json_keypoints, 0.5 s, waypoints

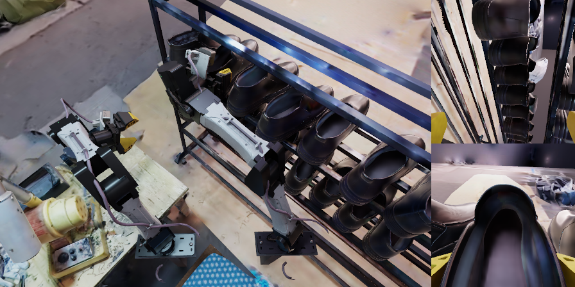R 450 22 406, 81 -59 -6, -59 -81 5, 72. L 337 312 236, 57 -74 -37, 19 -32 93, 94. Camera -159 30 934, 53 0 -85, -2 -100 -1
{"right": {"points": [353.1, 92.6, 413.2, 476.8, 59.1, 403.6, 423.0, -15.1, 408.2]}, "left": {"points": [268.8, 400.0, 280.3, 347.6, 293.5, 288.9, 326.3, 330.0, 183.3]}}

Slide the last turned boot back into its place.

{"right": {"points": [359.2, 88.8, 377.8, 468.6, 33.8, 370.3, 437.2, -5.7, 372.0]}, "left": {"points": [265.8, 399.1, 280.0, 343.4, 291.4, 285.9, 324.3, 332.3, 181.2]}}
